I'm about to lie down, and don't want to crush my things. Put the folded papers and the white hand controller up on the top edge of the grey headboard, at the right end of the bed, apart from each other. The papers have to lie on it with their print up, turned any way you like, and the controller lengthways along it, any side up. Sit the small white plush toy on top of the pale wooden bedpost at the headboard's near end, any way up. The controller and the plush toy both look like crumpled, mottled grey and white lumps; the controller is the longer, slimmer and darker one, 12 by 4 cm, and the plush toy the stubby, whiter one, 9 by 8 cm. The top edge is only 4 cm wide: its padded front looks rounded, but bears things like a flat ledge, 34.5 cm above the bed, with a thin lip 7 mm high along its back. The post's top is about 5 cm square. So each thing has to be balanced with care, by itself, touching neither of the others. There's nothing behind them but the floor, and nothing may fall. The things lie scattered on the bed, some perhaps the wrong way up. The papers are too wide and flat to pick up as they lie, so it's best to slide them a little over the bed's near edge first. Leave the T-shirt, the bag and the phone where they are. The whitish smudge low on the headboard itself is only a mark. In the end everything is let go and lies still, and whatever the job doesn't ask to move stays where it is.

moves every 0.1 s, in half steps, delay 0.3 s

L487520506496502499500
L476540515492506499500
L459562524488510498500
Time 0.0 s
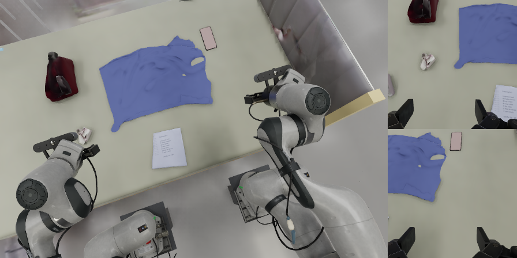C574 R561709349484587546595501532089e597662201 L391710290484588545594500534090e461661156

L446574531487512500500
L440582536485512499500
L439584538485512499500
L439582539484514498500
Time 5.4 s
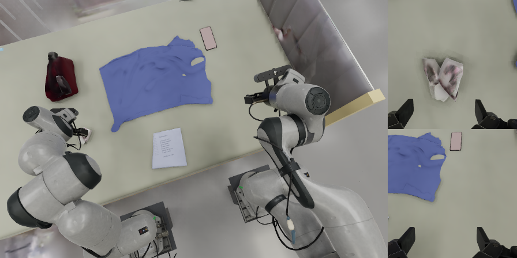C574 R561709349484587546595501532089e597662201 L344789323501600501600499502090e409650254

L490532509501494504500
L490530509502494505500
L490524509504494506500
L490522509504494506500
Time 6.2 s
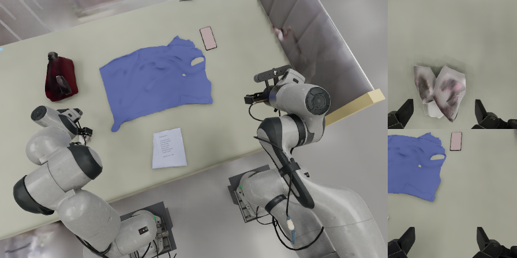C574 R561709349484587546595501532089e597662201 L344799325503600499600497505090e406657261

L490518509502498505500
L490512509504498506500
L490506509504498506500
L489502507504498506460
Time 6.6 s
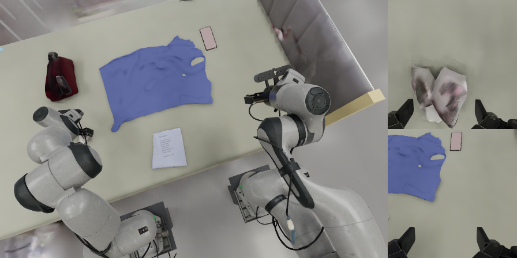C574 R561709349484587546595501532089e597662201 L345802325503600499600497506090e405658262

L489500507504498506460
L491500507504498506460
L494502504502498505460
L499504502501498503460
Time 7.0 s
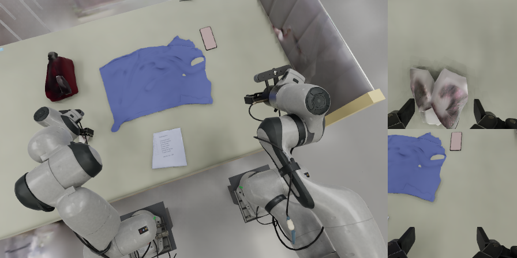C574 R561709349484587546595501532089e597662201 L344803326503600499600498506081e405659263

L501504498499498502460
L503504497499498502460
L503504497499498502460
L504504495499498502460
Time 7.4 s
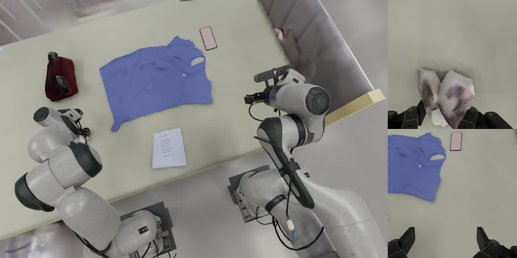C574 R561709349484587546595501532089e597662201 L343802327501600501600499506053e405659263

L504502495
L504502495
L504502495
L504500495
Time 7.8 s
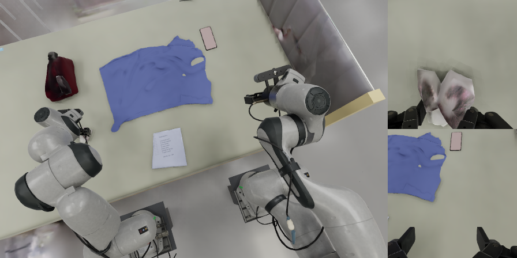C574 R561709349484587546595501532089e597662201 L343803327500600501600500507053e405659263

L504500495
L504500495
L502500494
L502500494
L502500494
L502500494
L502500494
L502500494
L502472494
L502446494
L520410497
L537378498
L560378499
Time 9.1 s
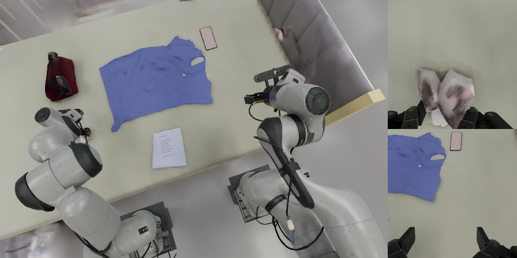C574 R561709349484587546595501532089e597662201 L343803327500600501600500508053e405658262

L578392496
L590424492
L595450490
L595468490
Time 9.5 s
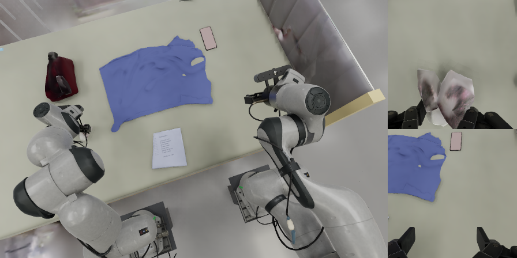C574 R561709349484587546595501532089e597662201 L348792329499600501600501507053e409653258

L591476495
L589478501
L588478504
L586478508
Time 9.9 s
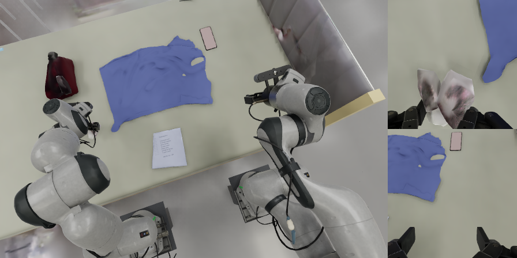C574 R561709349484587546595501532089e597662201 L363787329500600500600500507053e416647253

L586478510
L586478510
L585478512
L585478512
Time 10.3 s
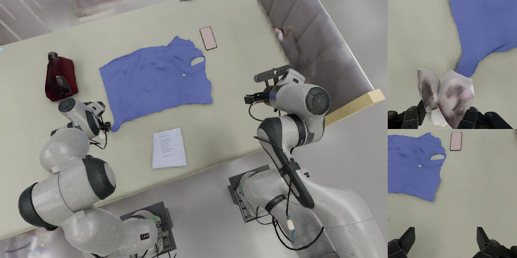C574 R561709349484587546595501532089e597662201 L378788330500600498600500507053e420645252

L584478514
L586478514
L586478516
L586478516
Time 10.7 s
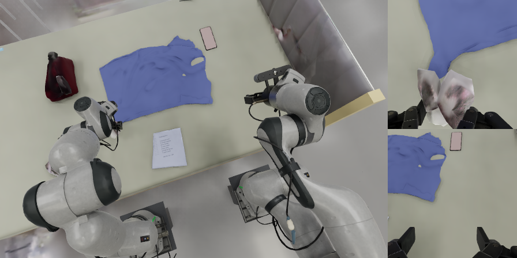C574 R561709349484587546595501532089e597662201 L392789331500600498600500507053e424644250

L584480516
L583480518
L583480518
L585480518
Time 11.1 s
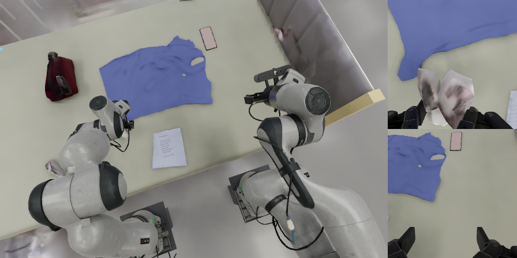C574 R561709349484587546595501532089e597662201 L407789332500600498600500507053e428643250

L584480520
L584480520
L584480520
L584482522
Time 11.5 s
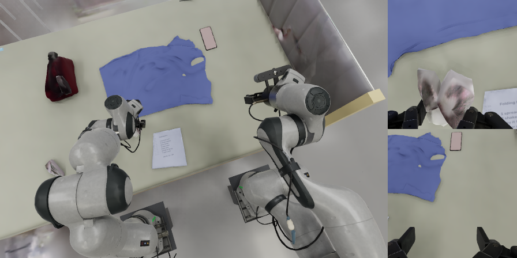C574 R561709349484587546595501532089e597662201 L421790333500600498600500507053e432643250

L585484525
L584484526
L585486529
L586488533
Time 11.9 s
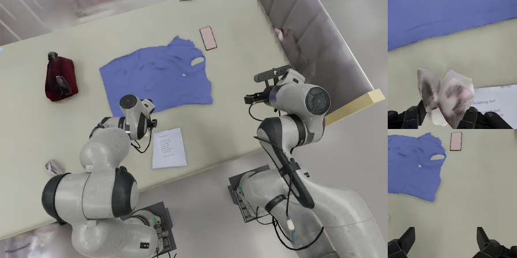C574 R561709349484587546595501532089e597662201 L435790334500600498600500507052e435643250

L586490538
L588492539
L587494540
L589494541
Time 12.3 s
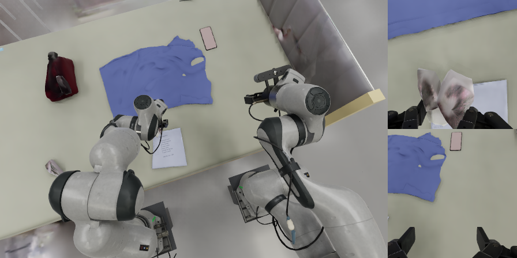C574 R561709349484587546595501532089e597662201 L449790334500600499600500507052e439643250

L589494541
L590494539
L591494537
L589494537
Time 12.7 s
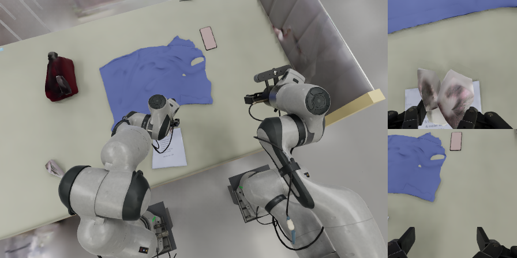C574 R561709349484587546595501532089e597662201 L463791336500600500600500507052e443645252

L589494537
L589494537
L589492537
L562490533
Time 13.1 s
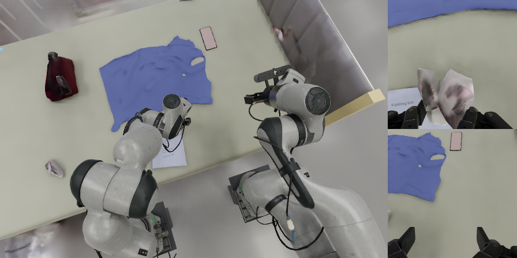C574 R561709349484587546595501532089e597662201 L478792338501600501600499507052e448647254

L555490531
L547490530
L545488529
L538488529
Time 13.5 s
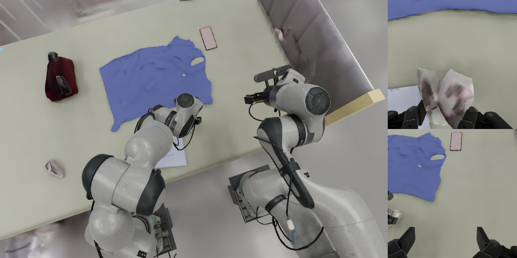C574 R561709349484587546595501532089e597662201 L491793339501600501600499507052e452650257

L535486528
L529486525
L523486525
L521486525
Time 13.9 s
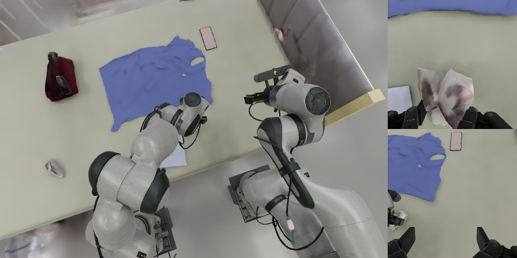C574 R561709349484587546595501532089e597662201 L497793340501600501600499507052e455652258

L519486524
L519486524
L520486522
L515484523
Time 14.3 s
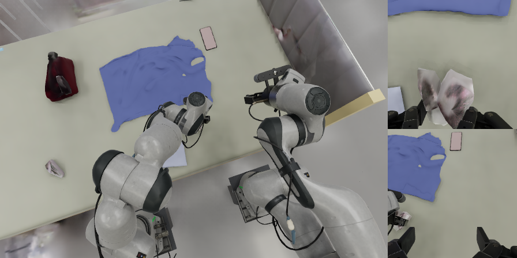C574 R561709349484587546595501532089e597662201 L501793341501600501600499507052e457653259

L510484521
L503484520
L499484521
L499484521
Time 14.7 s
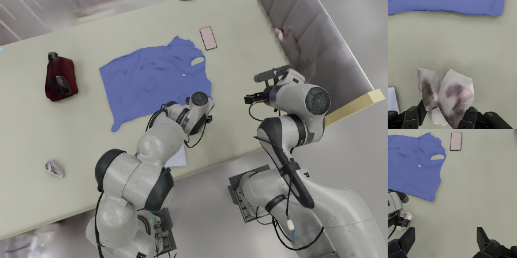C574 R561709349484587546595501532089e597662201 L504794341501600501600499507052e458654260

L499482521
L498484518
L497490514
L495498509
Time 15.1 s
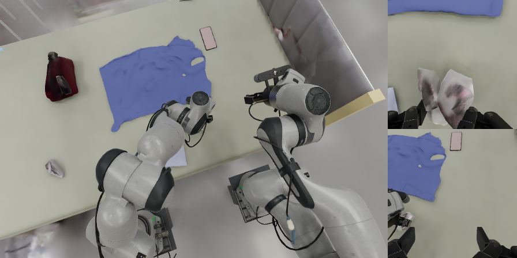C574 R561709349484587546595501532089e597662201 L504793342500600501600500507052e458654260

L495502502
L496504501
hold
hold
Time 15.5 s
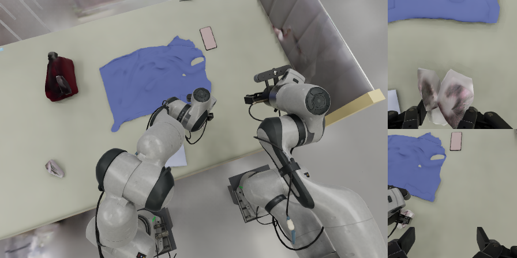C574 R561709349484587546595501532089e597662201 L504791344499600501600500507052e458654260

hold
hold
hold
hold
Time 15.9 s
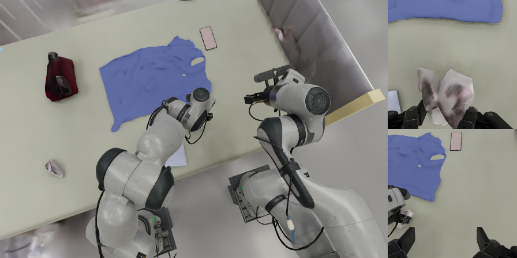C574 R561709349484587546595501532089e597662201 L504792344499600500600501507052e458655261

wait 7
L501512498
L501528498
L500528500
L500538500
L501542503
L502542505
L502534505
L504532508
L504528508
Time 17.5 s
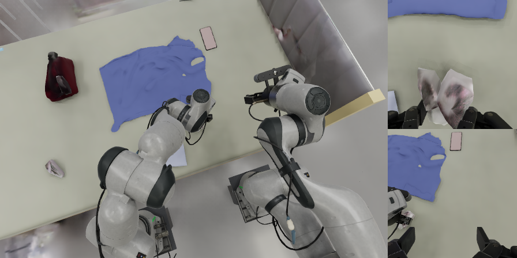C574 R561709349484587546595501532089e597662201 L504795343499600499600501507052e458656262

L504526508
L504528508
L503530510
L503526510
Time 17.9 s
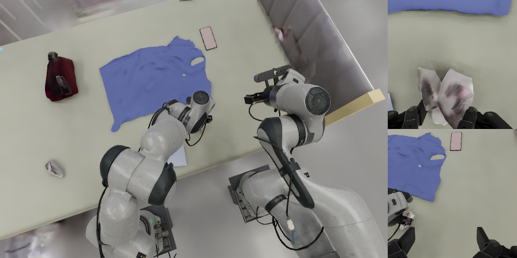C574 R561709349484587546595501532089e597662201 L504799343499600499600501507052e459658263

L503520510
L503516510
L504512512
L504512512
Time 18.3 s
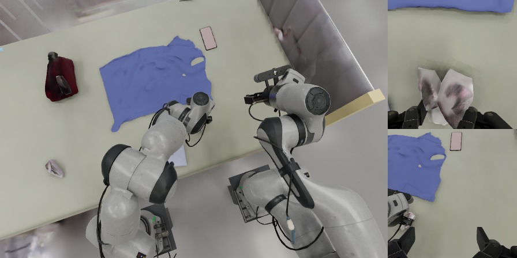C574 R561709349484587546595501532089e597662201 L504801342499600499600501507052e459659264

L505512510
L502512507
L501510504
L499506504
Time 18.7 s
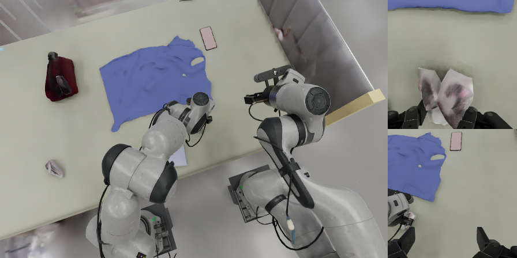C574 R561709349484587546595501532089e597662201 L504801343499600500600501507052e460659264

L499504504
L499504502
hold
hold
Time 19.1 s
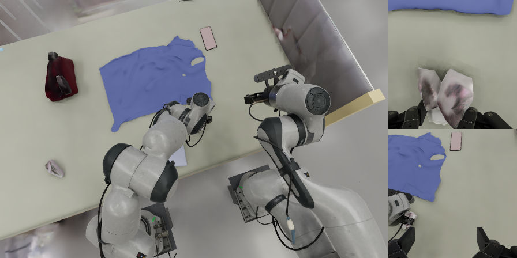C574 R561709349484587546595501532089e597662201 L504802343500600500600500507052e460660265

L498502499500500500538
L498502499500500500538
L498502499500500500538
L498500499500500500529
L500494500500500500520
L502492501500500500509
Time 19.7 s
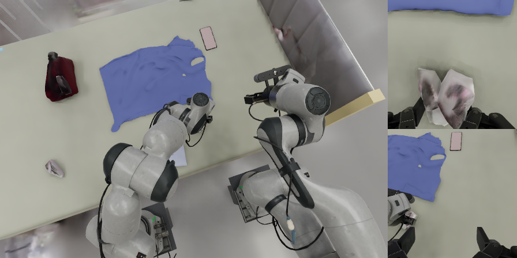C574 R561709349484587546595501532089e597662201 L504803344500600500600500507065e460660265

L501492498
L499492497
L499494496
L499494496
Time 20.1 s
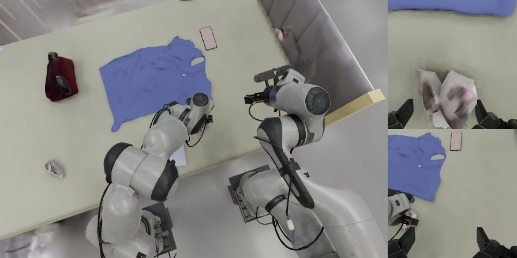C574 R561709349484587546595501532089e597662201 L504804344500600501600500507090e460661266

L499494496
L498494495
L498494495
L498496493
L498498493
L496500492
L496500492
L498472493
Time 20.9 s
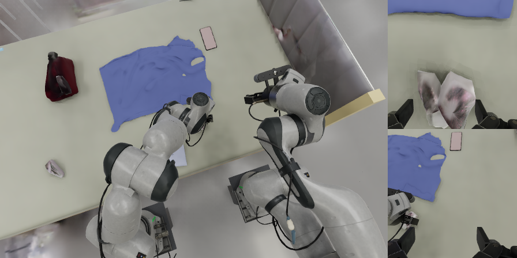C574 R561709349484587546595501532089e597662201 L504803345500600501600500507090e460660265

L500444494
L499416496
L501400496
L500404494
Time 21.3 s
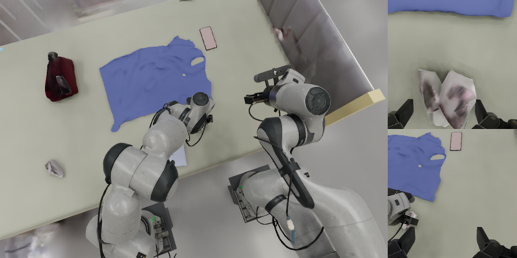C574 R561709349484587546595501532089e597662201 L504802344500600500600500507090e460659265

L493406489
L485410484
L483428483499498497500
L460446477499496497500
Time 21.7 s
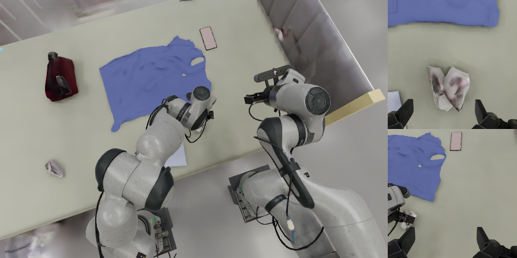C574 R561709349484587546595501532089e597662201 L504788345499600501600501507090e457654259

L438464471498492495500
L419486466498490495500
L407498462498488495500
L407504462499490496500
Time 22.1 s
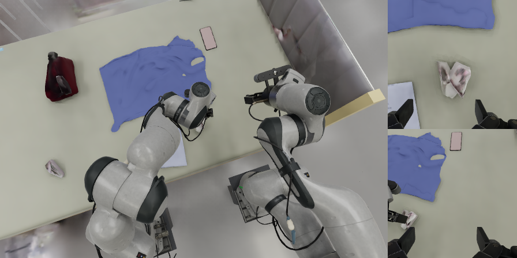C574 R561709349484587546595501532089e597662201 L501777343498600501600502508090e454648253

L411506463502492494500
L416504467503492492500
L415504469505492491500
R486518497496502499500 L417504472505492491500
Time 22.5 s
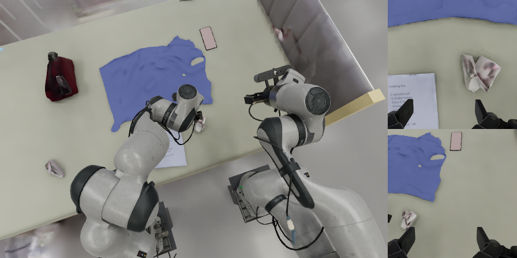C574 R561709349484587546595501532089e597662201 L487776337496600498599504514090e449644248

R473538492494504500500 L414504473505492491500
R457558489490506498500 L416504474507492492500
R445574488486508497500 L415502475507492492500
R438578490486508497500 L415502475507492492500
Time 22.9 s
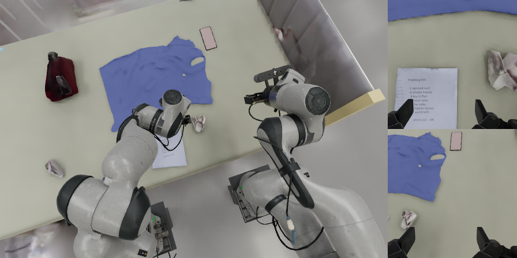C574 R561709349484588546595500532089e597662202 L473777332496600497598504520090e444640243

R435580491485508499500 L415502475507492492500
R435580491485508499500 L416502478507492492500
R437580492485510499500 L416502478506492494500
R437580492485510499500 L416502478508492495500
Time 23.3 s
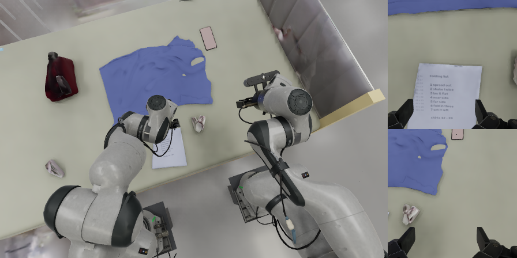C574 R554719346487591541596500529089e596659204 L459778326497600497597504525090e440638238

R437582492485510499500 L416502480508492495500
R435582491485510499500 L413502481508492495500
R436582489485510499500 L411500480508492495500
R436582489484510498500 L409500482508492495500
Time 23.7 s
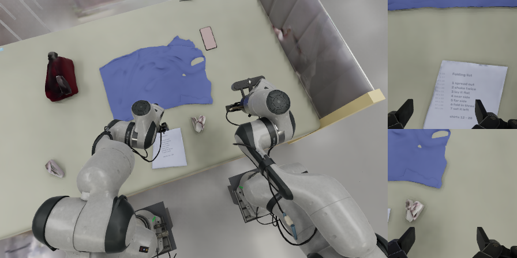C574 R546730344490593535597501526089e594653210 L446780321498600497595503530090e436636234

R436582489484510498500 L411500482510492497500
R436582489483510500500 L411500482510492497500
R433582491483510500500 L410500484510494497500
R433580491484510498500 L406500483509494499500
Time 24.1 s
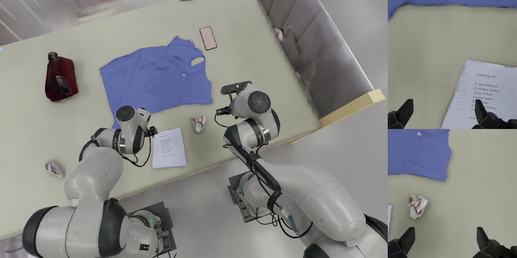C574 R538741342493596528597501522089e590646219 L432780316499600496593502536090e433635230

R431580492484510498500 L404502484509494499500
R430578494484510498500 L402502483508494501500
R428580493483510500500 L402502483508494501500
R428580493483510500500 L400502483508494501500
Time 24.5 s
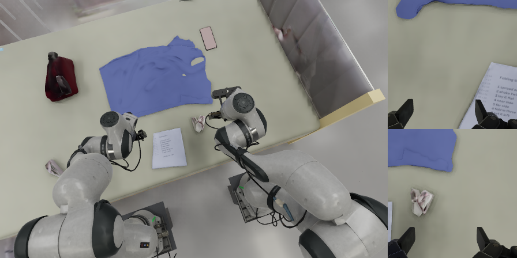C574 R530753340495598522598501519089e585639230 L419781310500600496591501541090e430635227

R428582493483510500500 L399500485508494501500
R426582492484510498500 L397500484509494503500
R426582492484510498500 L397502484509494503500
R424582492482510498500 L397502484508494503500
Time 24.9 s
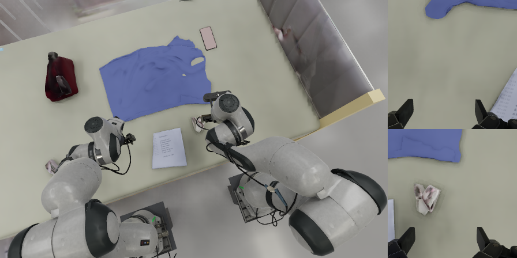C574 R523764338497599515599500515089e578635244 L406782305501600496589501546090e428635226

R428582493482510498500 L396504481508494503500
R432580494484510498500 L394504482507494505500
R437578496485510499500 L391506484507494505500
R453556500490508498500 L388508485507494505500
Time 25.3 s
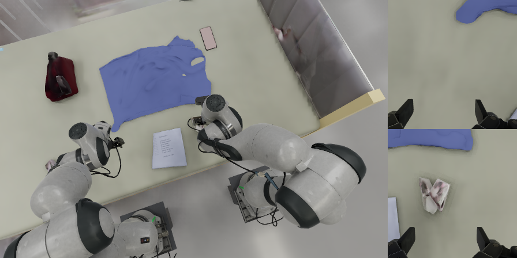C574 R514775335499600507599500512089e569633258 L393783300502600497586500551090e425635225

R469534504494504498500 L386510486505494504500
R481516506 L383510489505494504500
R487504506 L382512491505494504500
R492500505 L382512491505492504500
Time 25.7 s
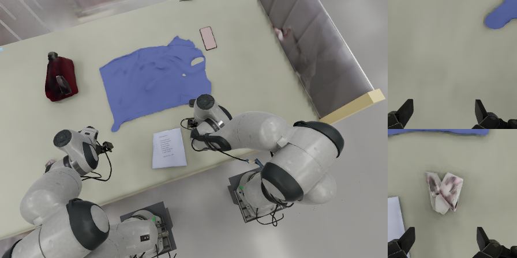C574 R507784334500600500600500508089e563635272 L380783295502600498583499555090e423635224

R494498504 L382514491502492505500
R495500502 L380514490502492505500
L378514490502492505500
L377514487503492503500
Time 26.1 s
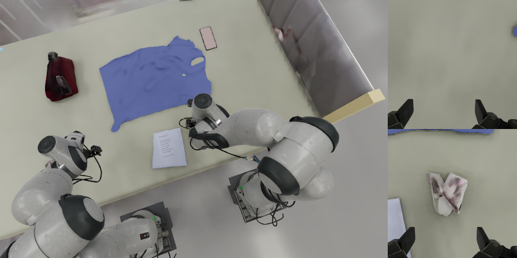C574 R505785334500600500600500508089e561636275 L367784290502600499581499559090e420636226

L378514485503492503500
L376514483501492503500
L379514481501492503500
L380514480499494502500
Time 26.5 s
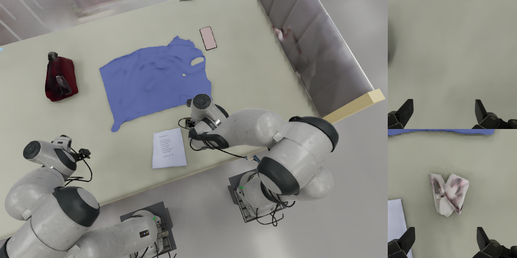C574 R505785334500600500600500507089e561636275 L353785286501600500577499564090e416637231

L384514479499494502500
L410512489
L418512491500496500500
L426512494
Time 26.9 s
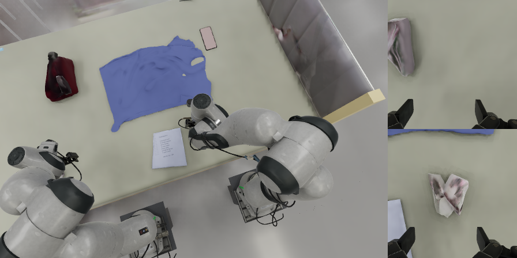C574 R505786334500600500600500507089e561636275 L339786281500600500574500568090e412640235

L428512493500498500500
L436510494
L442510496500498500500
L448510498
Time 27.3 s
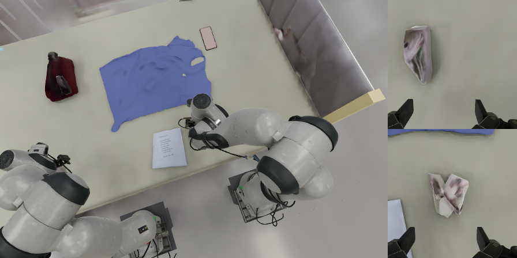C574 R505786334500600500600500507089e561636275 L329786278500600500571500570090e408642238

L451510501
L455510501
L457508501503500499500
L459508502
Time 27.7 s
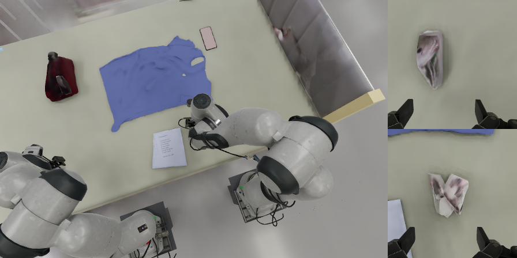C574 R505786334500600500600500507089e561636275 L324787276499600499570501571090e406644240

L459508502
L464508504
L470508506
L476510508
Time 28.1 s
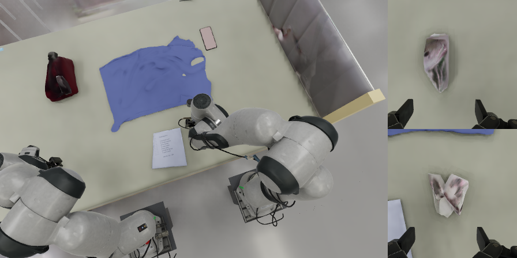C574 R505786334500600500600500507089e561636275 L321787275499600500569501572090e404645241

L479508510
L482508508
L487506506
L494504504
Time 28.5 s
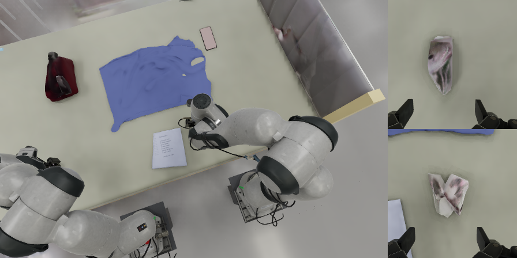C574 R505786334500600500600500507089e561636275 L318787275500600500569500572090e403645242

hold
hold
L503498499
L503496499
